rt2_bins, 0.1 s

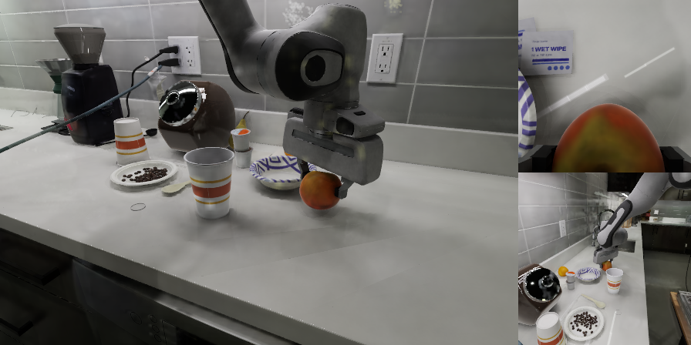R 547 -251 57, 0 1 -100, -49 -87 -1, 72. Camera 52 -349 296, 83 38 -41, 42 -91 0

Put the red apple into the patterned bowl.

0 139 141 135 127 128 157 30
